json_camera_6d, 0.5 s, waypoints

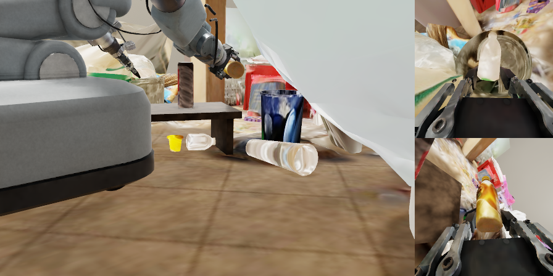R 83 -212 1439, 42 15 89, 53 -84 -11, 50. L -305 -276 2013, 53 60 60, 43 42 -80, 45. Camera 339, 1 -98 -21
{"right": {"position": [0.083, -0.212, 1.439], "rotation": [-0.736, -0.518, 0.437, 0.529, -0.842, -0.106], "gripper": 0.050}, "left": {"position": [-0.305, -0.276, 2.013], "rotation": [0.732, -0.680, 0.040, 0.433, 0.420, -0.798], "gripper": 0.045}}

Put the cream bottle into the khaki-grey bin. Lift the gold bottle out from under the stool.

{"right": {"position": [0.087, -0.223, 1.476], "rotation": [-0.755, -0.460, 0.468, 0.491, -0.869, -0.061], "gripper": 0.008}, "left": {"position": [-0.306, -0.281, 2.027], "rotation": [0.712, -0.700, 0.049, 0.475, 0.429, -0.769], "gripper": 0.000}}
